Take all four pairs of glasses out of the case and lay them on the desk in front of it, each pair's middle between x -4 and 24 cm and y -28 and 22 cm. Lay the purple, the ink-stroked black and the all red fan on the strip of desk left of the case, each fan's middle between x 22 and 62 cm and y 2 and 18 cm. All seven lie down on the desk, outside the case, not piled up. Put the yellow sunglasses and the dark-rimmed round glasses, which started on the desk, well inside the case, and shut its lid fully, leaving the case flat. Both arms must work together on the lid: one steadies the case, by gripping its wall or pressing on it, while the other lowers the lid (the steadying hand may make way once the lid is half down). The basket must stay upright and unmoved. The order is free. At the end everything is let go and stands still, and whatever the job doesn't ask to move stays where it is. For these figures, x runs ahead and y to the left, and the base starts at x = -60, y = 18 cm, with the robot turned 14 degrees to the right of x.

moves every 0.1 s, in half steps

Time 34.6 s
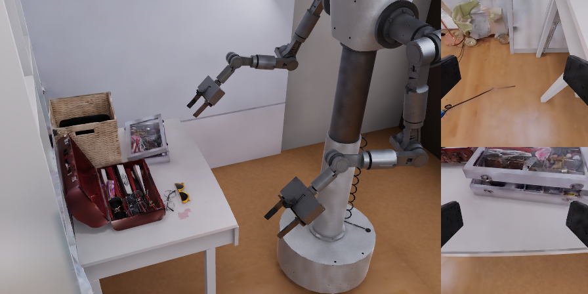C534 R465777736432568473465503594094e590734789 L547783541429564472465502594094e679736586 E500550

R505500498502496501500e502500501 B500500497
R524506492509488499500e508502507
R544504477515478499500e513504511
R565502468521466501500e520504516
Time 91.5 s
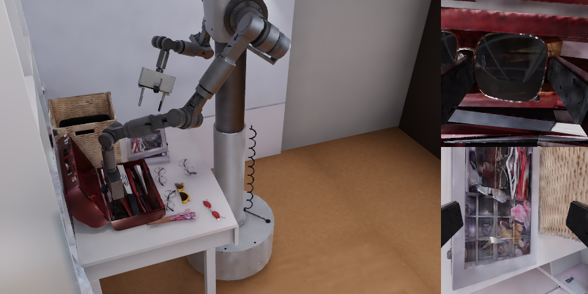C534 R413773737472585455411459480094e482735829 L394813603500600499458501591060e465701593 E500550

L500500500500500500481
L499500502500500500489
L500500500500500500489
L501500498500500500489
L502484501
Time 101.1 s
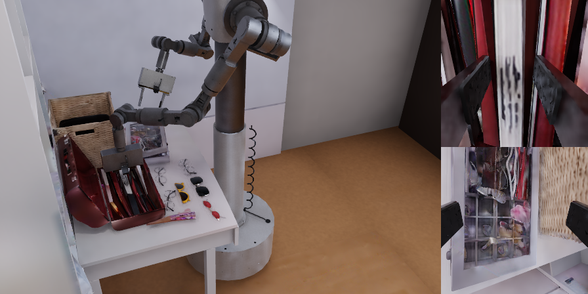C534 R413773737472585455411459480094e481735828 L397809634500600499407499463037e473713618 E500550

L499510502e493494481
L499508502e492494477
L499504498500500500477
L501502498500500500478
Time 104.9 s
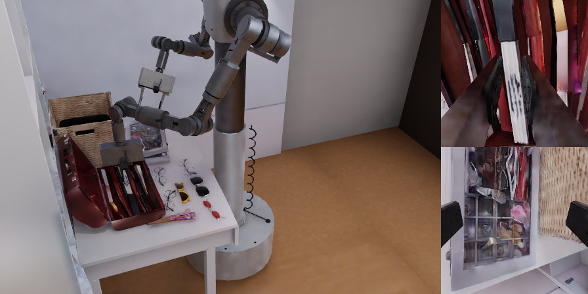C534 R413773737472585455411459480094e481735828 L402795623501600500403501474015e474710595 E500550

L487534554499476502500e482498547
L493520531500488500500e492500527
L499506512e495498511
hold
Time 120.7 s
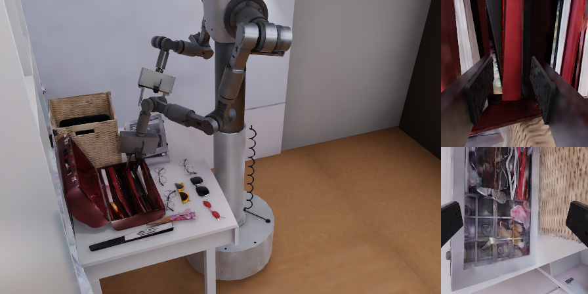C534 R413773737472585455411459480094e481735828 L401805653471595488412469463032e493727625 E500550

L490526506
L493520504
L494518500
L492524498e499498512
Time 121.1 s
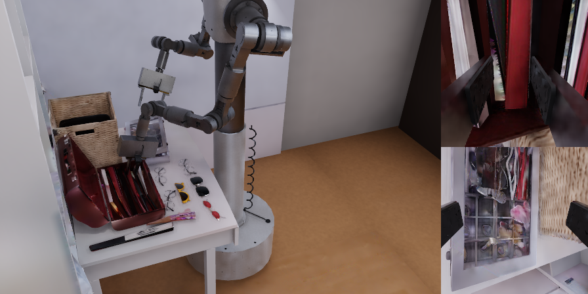C534 R413773737472585455411459480094e481735828 L400810654471595489412469463032e492726627 E500550

L490526497e498498514
L492526500
L496516499
L496506499
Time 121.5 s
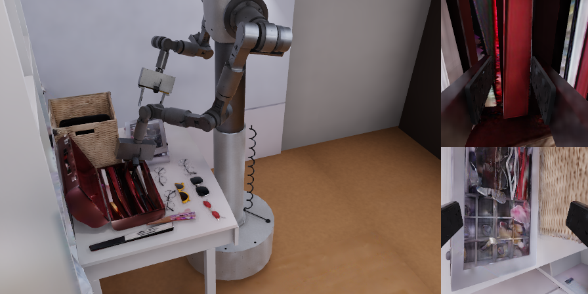C534 R413773737472585455411459480094e481735828 L397813654470595489413468463032e490725628 E500550

L498506499
L500506500500500500480
L502504499500500500480
L504502501501500498491
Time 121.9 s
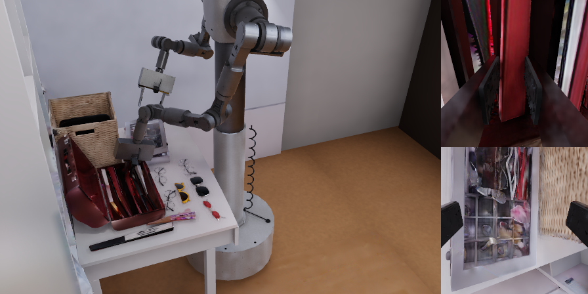C534 R413773737472585455411459480094e481735828 L395813654469594489413467463020e490725628 E500550

L504502501500500500492
L504504501500500500493
L504504499
L502480501
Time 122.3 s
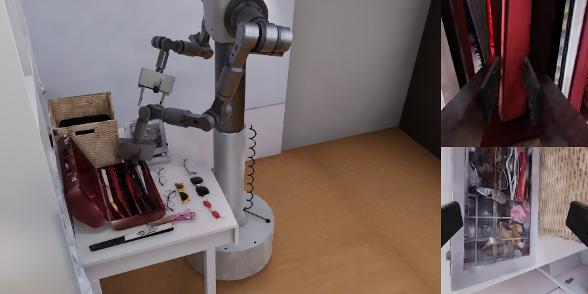C534 R413773737472585455411459480094e481735828 L396813653469594488413467463017e490725628 E500550

L504458501
L505436497
L502420499
L516430480501512498500
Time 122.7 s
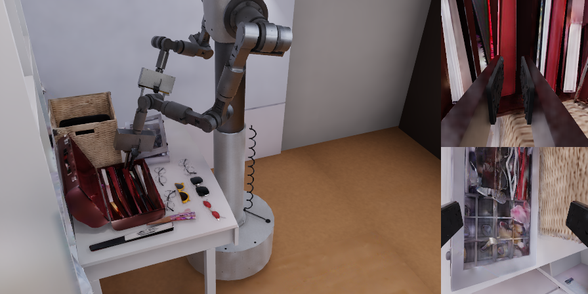C534 R413773737472585455411459480094e481735828 L397801653470595488413468463014e491726628 E500550

L532440459499526496500
L542450447497532495500
L546456440497532495500
L548456439497534495500e521504402
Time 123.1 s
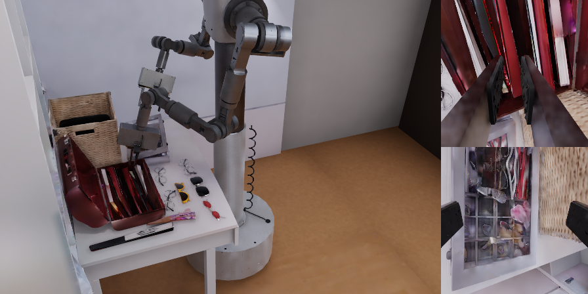C534 R413773737472585455411459480094e482735828 L407788642472596495405471488014e497728611 E500550

L548458441497534497500e519498402
L547456436497534497500
L546454438497536495500
L546454440497534495500
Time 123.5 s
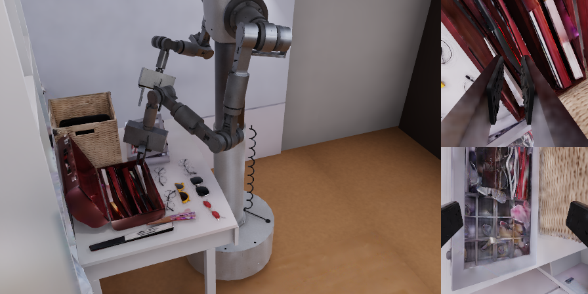C534 R413773737472585455411459480094e482735828 L416780631474597500404474511014e500727594 E500550

L546454440499534496500
L525474463499520498500
L505494489
hold
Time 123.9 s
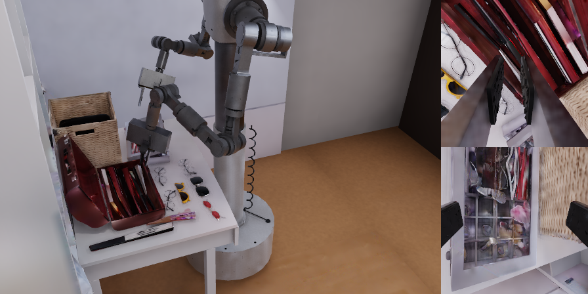C534 R413773737472585455411459480094e481735828 L422773623476597502406476526014e503724582 E500550

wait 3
L503504497e504500499
L507510491501504498500e510502494
L513520483499512496500e515502490
L520528474497516495500e523504486
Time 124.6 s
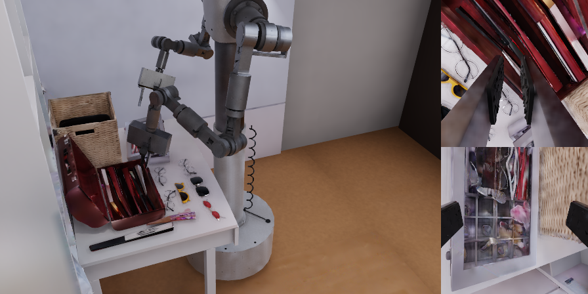C534 R413773737472585455411459480094e481735828 L423776621477597503408478532014e505724581 E500550

L528536468498518493500e530504483
L534542462498522493500e537504479
L537546457498526493500e542502477
L541548451498528491500e544502475
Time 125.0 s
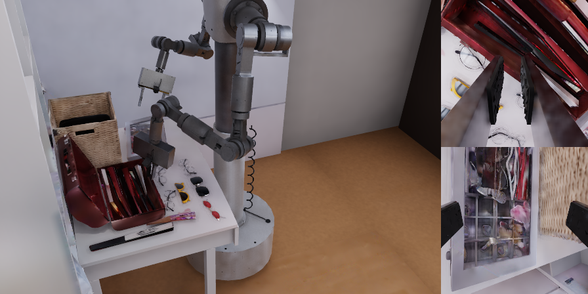C534 R413773737472585455411459480094e481735828 L430785613483598505415483549014e512725577 E500550

L544550446500530494500e547500474
L549550443500532494500e552498471
L552548440500532494500e551496473
L553544438501532496500e551494473
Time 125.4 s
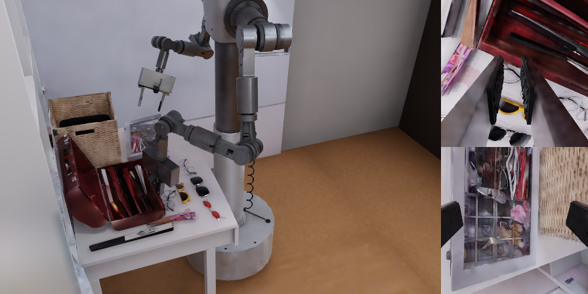C534 R413773737472585455411459480094e481735828 L441795600489599508429487569014e523724571 E500550

L553542438501532496500e549492472
L551538438499530496500e546490476
L549534437499528498500e544490475
L545530442500526500500e544488477
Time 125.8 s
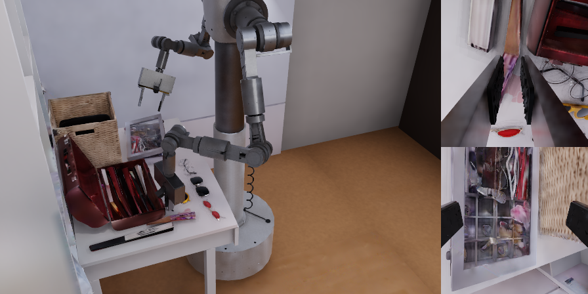C534 R413773737472585455411459480094e481735828 L451803587493599510447488584014e533723566 E500550

L545526444500524500500e541488478
L539520451500522500500e534488483
L533516457500520500500e527490485
L526512466500514500500e522492488
